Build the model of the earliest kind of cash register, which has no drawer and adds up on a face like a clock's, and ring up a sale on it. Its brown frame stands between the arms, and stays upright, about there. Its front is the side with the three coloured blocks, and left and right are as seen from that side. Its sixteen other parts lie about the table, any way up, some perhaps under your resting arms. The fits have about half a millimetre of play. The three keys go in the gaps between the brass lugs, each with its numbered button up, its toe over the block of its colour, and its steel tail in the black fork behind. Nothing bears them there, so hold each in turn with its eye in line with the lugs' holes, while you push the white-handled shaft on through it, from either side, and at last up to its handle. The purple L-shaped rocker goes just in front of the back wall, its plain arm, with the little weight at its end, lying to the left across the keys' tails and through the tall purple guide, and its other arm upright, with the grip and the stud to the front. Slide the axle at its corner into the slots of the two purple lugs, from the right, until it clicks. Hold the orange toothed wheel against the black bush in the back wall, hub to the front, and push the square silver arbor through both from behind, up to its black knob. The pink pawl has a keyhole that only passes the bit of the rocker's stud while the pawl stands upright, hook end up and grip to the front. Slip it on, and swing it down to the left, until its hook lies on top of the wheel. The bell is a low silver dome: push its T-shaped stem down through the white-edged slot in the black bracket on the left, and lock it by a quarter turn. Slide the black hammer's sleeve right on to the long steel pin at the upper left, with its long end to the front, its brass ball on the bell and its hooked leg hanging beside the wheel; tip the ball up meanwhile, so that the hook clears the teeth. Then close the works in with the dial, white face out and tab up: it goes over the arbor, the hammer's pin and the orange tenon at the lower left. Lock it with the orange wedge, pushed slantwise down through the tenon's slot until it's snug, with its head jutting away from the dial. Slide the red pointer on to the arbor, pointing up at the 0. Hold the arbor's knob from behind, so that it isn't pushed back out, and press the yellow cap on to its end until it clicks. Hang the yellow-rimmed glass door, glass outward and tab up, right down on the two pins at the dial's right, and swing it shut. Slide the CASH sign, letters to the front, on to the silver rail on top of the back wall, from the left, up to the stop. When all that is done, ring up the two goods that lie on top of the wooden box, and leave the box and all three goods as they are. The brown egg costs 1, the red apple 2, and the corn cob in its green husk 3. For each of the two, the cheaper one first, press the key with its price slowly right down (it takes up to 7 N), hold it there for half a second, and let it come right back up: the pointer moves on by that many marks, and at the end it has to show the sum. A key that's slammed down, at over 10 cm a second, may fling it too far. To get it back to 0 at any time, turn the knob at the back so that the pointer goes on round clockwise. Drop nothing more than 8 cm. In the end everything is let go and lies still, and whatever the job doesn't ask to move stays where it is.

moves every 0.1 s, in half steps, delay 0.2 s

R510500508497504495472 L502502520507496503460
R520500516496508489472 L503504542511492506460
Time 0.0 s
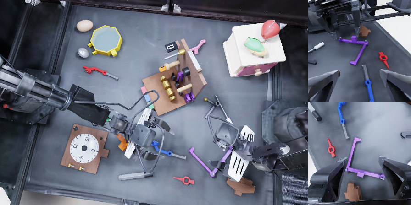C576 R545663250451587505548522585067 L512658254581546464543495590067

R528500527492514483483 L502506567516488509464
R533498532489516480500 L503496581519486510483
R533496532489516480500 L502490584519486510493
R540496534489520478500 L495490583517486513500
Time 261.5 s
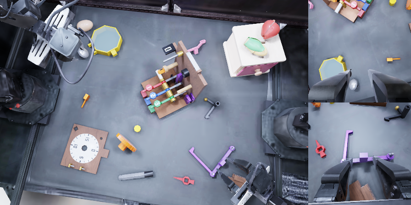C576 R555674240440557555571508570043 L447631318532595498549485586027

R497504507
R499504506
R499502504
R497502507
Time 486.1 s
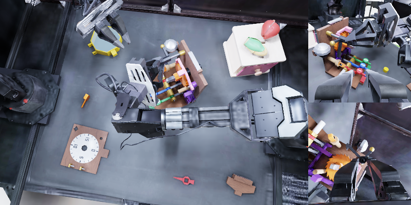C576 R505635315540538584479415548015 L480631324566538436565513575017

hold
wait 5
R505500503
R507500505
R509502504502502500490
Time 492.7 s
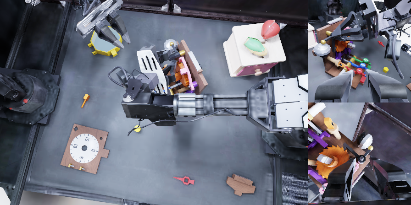C576 R513634319543547577472426561029 L480631324566538436565513575017

R483482467
R483482467
R485482468
R492484463504494501500 L497508488503498505536
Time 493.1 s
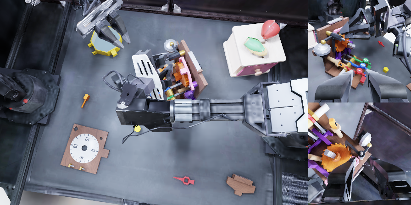C576 R510632314543548577473426561029 L480631324566538436565513575017

R498486455507488503500 L495514477507498513536
R505484440509480504500 L491520457512498520523
R511472426512474508500 L490526445516498525505
R511472430512476508500 L491526447515498523500
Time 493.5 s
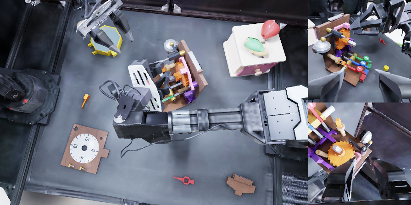C576 R509631307540546580471424558029 L479632323566543438563514576050

R519474435512472508538 L487532441516498527500
R526476439510466508538 L484538434519498533500
R536478459504462509525 L482540428522498534500
R541484473500458510506 L480542425522498536500
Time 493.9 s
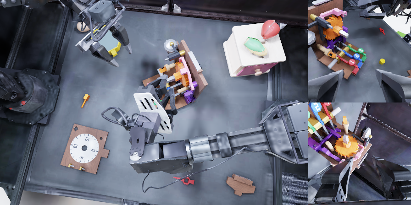C576 R510628295524542588466419548052 L478637314558559444558517579053

R547492492496458509500 L480542429524498536500
R549496498495458507500 L481542430524498536500
R549496500493458508500 L481542432524500536500
R549500498493458508500 L481540432526500535500
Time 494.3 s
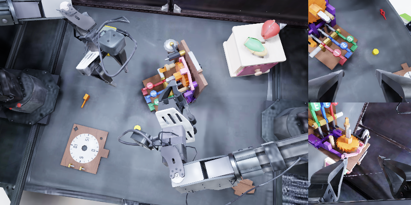C576 R517625290499544590460417540067 L475643301544577454551521583053

R549502498493458508500 L484538434526500533500
R548504496495458507500 L490536437526500533500
R546504496495458507500 L492536436526500533500
R546506496495458505500 L490536437526500533500
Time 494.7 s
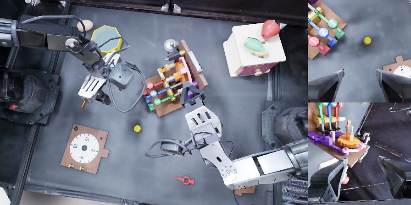C576 R525624289473547584456417533067 L471650289525590465544521587053

R532510497498474502500 L489536433526502533500
R516512501502488498500 L490534435524500534500
R506514501503496495500 L490534435524500534500
R504514501 L490534435524500534500
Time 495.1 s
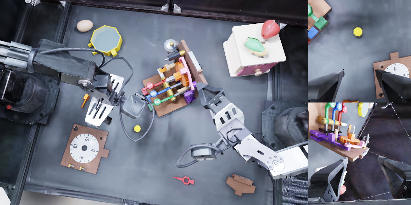C576 R531623288455548575455415527067 L467656277504598478537519591053

R504514501503498495500 L491532432524500534500
R504514501503498493500 L489532433524500534500
R502510502 L489532433524500534500
R500508500 L493530438521500530500
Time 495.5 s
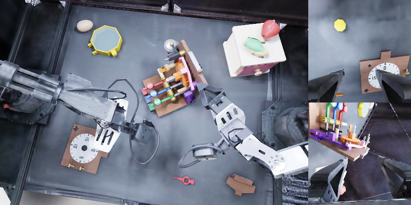C576 R531624288454548575454415526067 L464662265482598491530514594053

R500506500 L495520456515500521500
R500506500 L496516464512500516500
L497514466511500514500
L497514468511500514500
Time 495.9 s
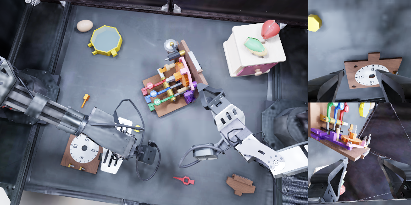C576 R531624288454548575453416525067 L462667256464593501527509596053

L498510470509500512500
L499506476508500509500
L501504485505502503500
L499504488505502503500
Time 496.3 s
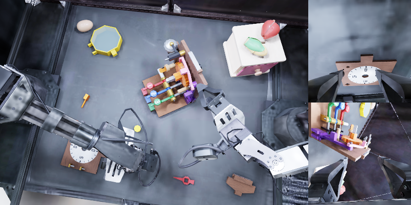C576 R531625288455549575452416525067 L461670251455589506524506597053

L501504485503502503500
L499504484505500505500
L499504486505500505500
L499504484505502505500
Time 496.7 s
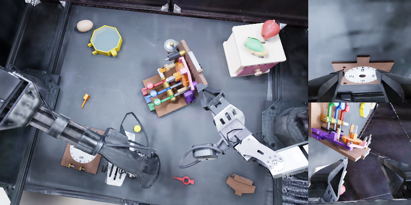C576 R531625288455549575452416525067 L461671249452587507524505597053

L499502488
L502500491
L503498495
L503498497
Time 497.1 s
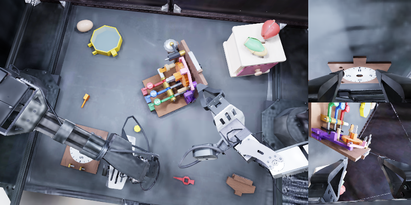C576 R531625288455549575452416525067 L460671247449585509524504597053

L503498497
L503498497
hold
hold
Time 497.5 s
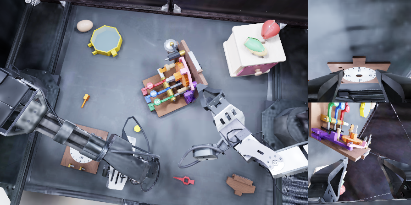C576 R531625288455549575452416525067 L460671247449585509524504597053

hold
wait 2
L494508501
L490518502
L480528504
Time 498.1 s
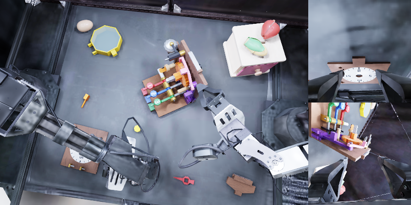C576 R531625288455549575452416525067 L460671246449586510524503597053

L477532507
L477530507
L477526509
L479522509
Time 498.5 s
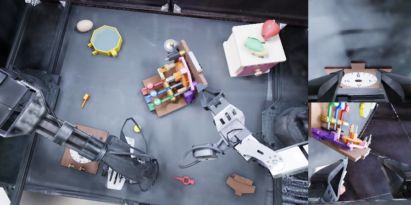C576 R531625288455549575452416525067 L459675246451586509524503597053

L481520506
L483518508
L483518506
L481518506
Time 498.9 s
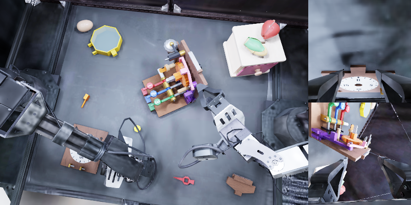C576 R531625288455549575452416525067 L457679247451587509524503597053

L483514508
L487510507
L489506506
L489506504
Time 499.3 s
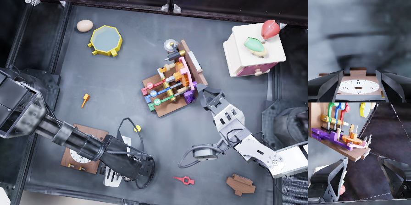C576 R531625288455549575452416525067 L456681247451587509524503597053

L487506505
L489504506
L489506506501500504462
L491506504501500504462
L492506500500500502475
L494506499498500502488
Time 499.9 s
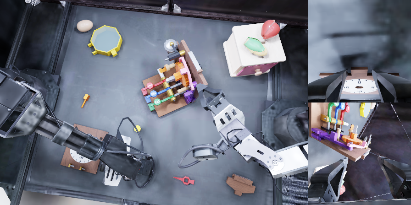C576 R531625288455549575452416525067 L456681248450586510524503597034

L494506499498500502488
L496504499498500502488
L496504499
L494504499
L494506499
L494506499
L494506499
L494506499
L494504499
L494504499
L494506499
L494506499
L496504499
L494506501
L496504499
L494506501
L498486502497498486490
L504466507494496471490
L508448507491494459490
L508438510490494455490
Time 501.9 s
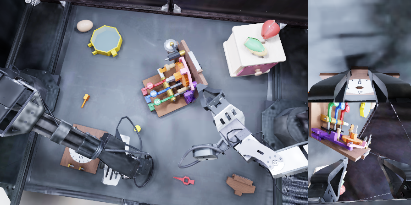C576 R531625288455549575452416525067 L455680248453588508523503597028

L506438511490494455490
L506440511492494455490
L508440510492494453490
L507442513492494453490
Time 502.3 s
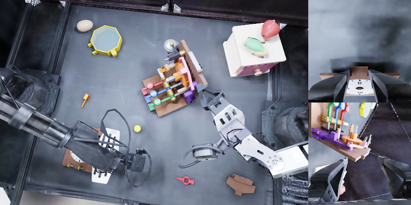C576 R531625288455549575452416525067 L456671250477597502520502598028

L509446512492494455490
L509448512492494455490
L511450512494494454490
L511452512494496454490
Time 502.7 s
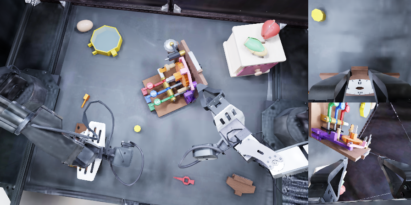C576 R531625288455549575452416525067 L457662252503600498517502599027

L511456512496496454490
L513458514496496454490
L513462512496496454490
L513464512498496453490
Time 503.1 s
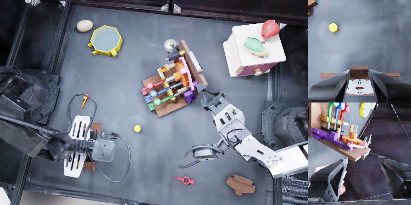C576 R531625288455549575452416525067 L458655254530595495513501599027

L515466511498498453490
L515466511500498453490
L515470511500498453490
L517470511502498453490
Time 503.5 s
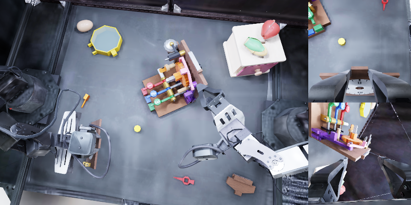C576 R531625288455549575452416525067 L460649256555584495508501600028

L516472509504500454490
L517474511504500454490
L514482507505500468490
L511490504507502484490
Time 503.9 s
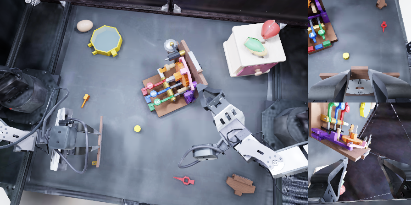C576 R531625288455549575452416525067 L462644258575566496504501600028

L508496500507502494490
L507498503
L504498501
L504500501
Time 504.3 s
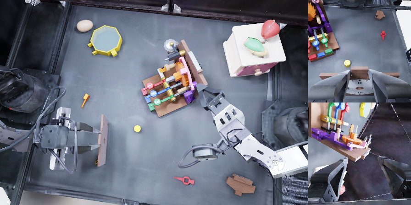C576 R531625288455549575452416525067 L463642258581559497504500600027

hold
hold
hold
hold
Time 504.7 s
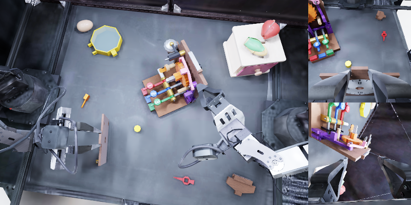C576 R531625288455549575452416525067 L463643258581558498504498600027

hold
L502498498
L513490505498498498490
L524484517497494497490
L542468534497488495490
L557458545497484495490
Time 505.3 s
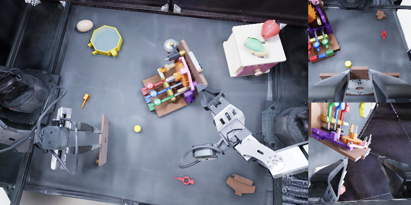C576 R531625288455549575452416525067 L464642259581558498504498600027

L562456548495484495490
L560456548495484495490
L560454548495482495490
L561454546495482495490
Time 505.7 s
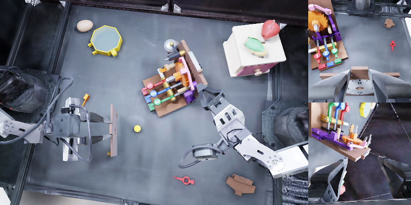C576 R531625288455549575452416525067 L472637266583556504497498600027

L562454548495482495490
L562454550494484493490
L560454550494482493490
L562452548494484493490
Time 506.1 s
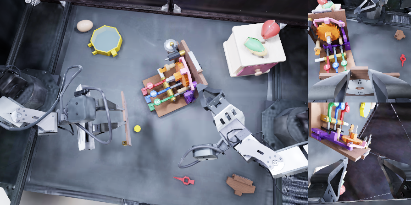C576 R531625288455549575452416525067 L483630274583554511487500599027

L562452548494484493490
L560452550494484493490
L559462557497482495490
L558472559499482494490
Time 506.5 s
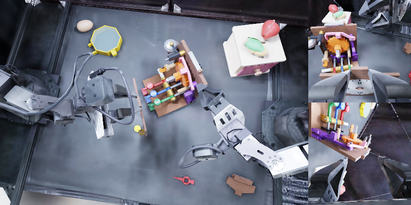C576 R531625288455549575452416525067 L493624282583552518478502597027

L548482551501484494490
L535494548503488493490
L523504542503490495490
L519508539503492497490
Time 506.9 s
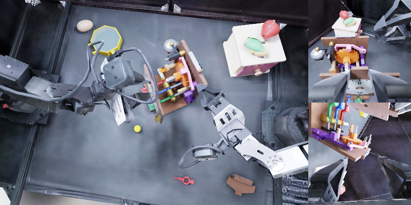C576 R531625288455549575452416525067 L501622291582551526469501595027

L513508534502492498490
L512506526502494498490
L509504523501494496490
L506502519
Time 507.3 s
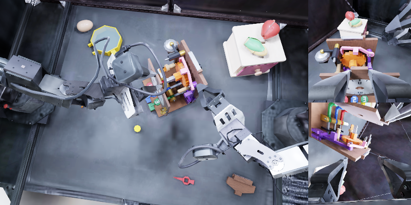C576 R531625288455549575452416525067 L504625297581549531465499594027

L502506520502496498490
L501508522
L500510520
L498508519500496500490
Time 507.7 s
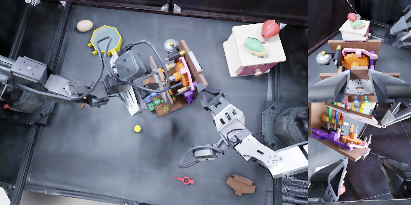C576 R531625288455549575452416525067 L506626299581548533463499593027

L497504515
L496502511
L496500511
L496500511
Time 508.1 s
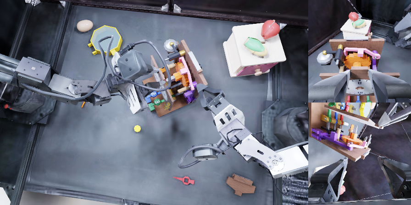C576 R531625288455549575452416525067 L506627300581548534463498593027

L496500511
L496500509
L495498507
L497496505
L498494502
L498496500
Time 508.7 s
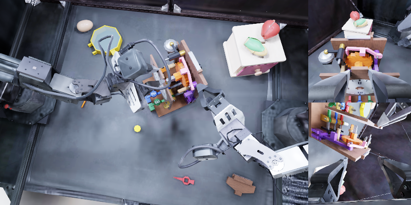C576 R531625288455549575452416525067 L506628301581548535462498592027

L498496500
L500496498
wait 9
L507498503
L511498504
L511498504
L516498507
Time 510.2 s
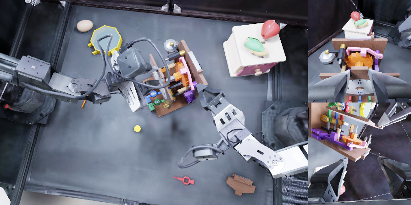C576 R531625288455549575452416525067 L506627302581548535461498592027

L520498508
L518500506
L513502505
L509502502
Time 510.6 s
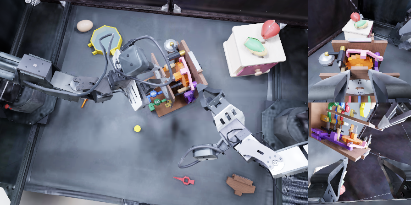C576 R531625288455549575452416525067 L507627302581548535461499592027

L507502505
L507502505
L507502503
L504502499
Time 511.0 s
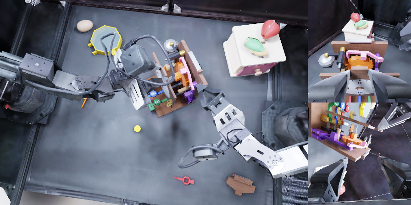C576 R531625288455549575452416525067 L508627303581548535461499592027

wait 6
L504498501
L505498503
L507498505
L507500503
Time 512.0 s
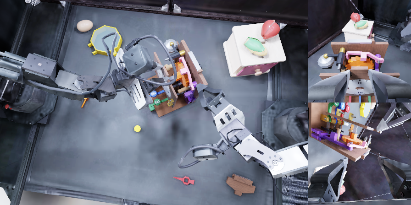C576 R531625288455549575452416525067 L509627303581548535461498592028

L509500502
L509498502
L507500503
L507498503
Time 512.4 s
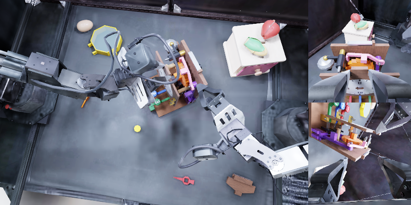C576 R531625288455549575452416525067 L510627304581548535461498592028

L507500503
L509500502
L505500503
hold
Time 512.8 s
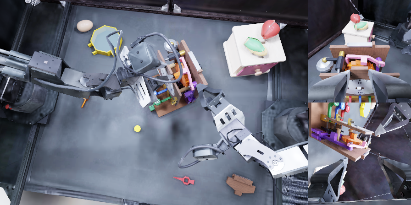C576 R531625288455549575452416525067 L512627304581548535461498592028

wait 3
L502500502
L505500503
L507500505
L509498504
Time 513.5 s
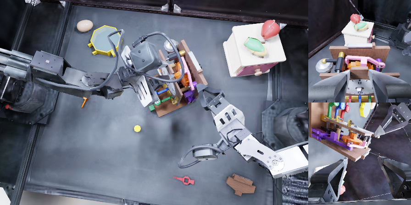C576 R531625288455549575452416525067 L512627305581548535461498592028

L507500505
L509500502
L507498503
L507500505
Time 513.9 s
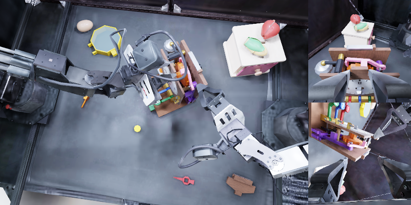C576 R531625288455549575452416525067 L514627305581548535461498592028

L509500504
L509498504
L506498501
hold
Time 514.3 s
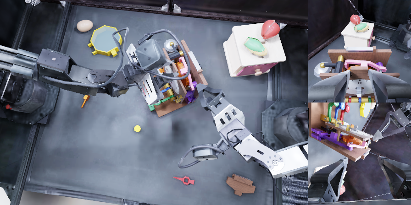C576 R531625288455549575452416525067 L515627306581548535461498592028

hold
hold
L500500500500500500517
L500500500500500500517
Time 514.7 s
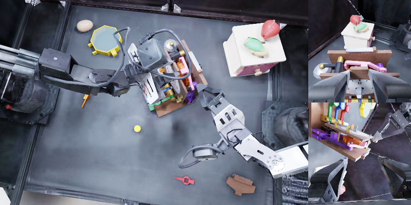C576 R531625288455549575452416525067 L516627306581548535461498592028

L500500500500500500512
hold
hold
hold
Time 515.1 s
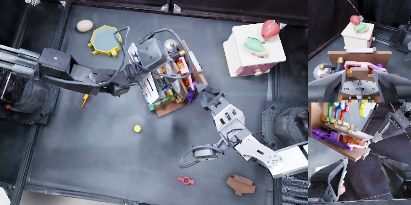C576 R531625288455549575452416525067 L516627306581548535461498592043

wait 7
L487494497
L477486489
L466482485
L463480481
L464494483495500505500
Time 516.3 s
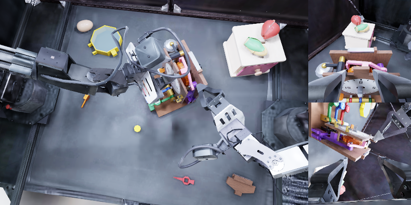C576 R531625288455549575452416525067 L514626306580548535461499592043

L463510492490496510500
L454528496481492518500
L440540499475488526500
L434544498471488529495
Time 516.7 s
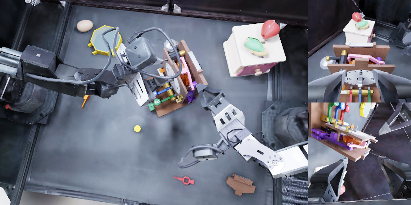C576 R531625288455549575452416525067 L508625304578552534459501591043

L433544500469486529495
L433546504468484530500
L433548502468484530500
L433546502469484529500
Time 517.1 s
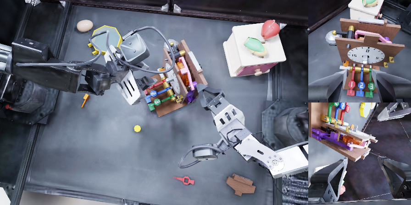C576 R531625288455549575452416525067 L498632304565570529452508588039

L433546500470486531500
L433544500470486531500
L431548501470484531500
L432546498469484529500
